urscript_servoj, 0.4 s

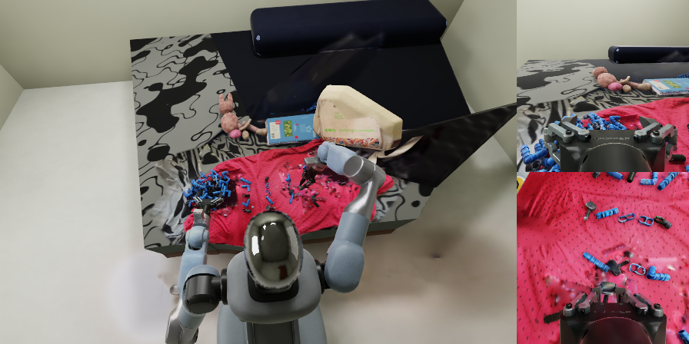R joints 45 62 -125 60 63 16 -53, 560 -242 61, -7 33 -94, 98 20 0, 24. L joints 73 -68 -30 -115 -23 23 0, 546 242 151, 95 -15 -26, -16 -99 1, 103. Camera -170 37 1365, 55 -3 -84, -9 -100 -2
servoj([0.7815, 1.0869, -2.1856, 1.0409, 1.0998, 0.2818, -0.9289]) # right
rq_move(196) # right
servoj([1.2816, -1.1898, -0.5306, -2.0014, -0.3927, 0.4000, -0.0023]) # left
rq_move(0) # left

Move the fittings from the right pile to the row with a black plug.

servoj([0.8099, 1.1039, -2.1267, 1.1707, 1.0550, 0.1927, -0.8754]) # right
rq_move(255) # right
servoj([1.2908, -1.1531, -0.5638, -1.9994, -0.4342, 0.3992, 0.0125]) # left
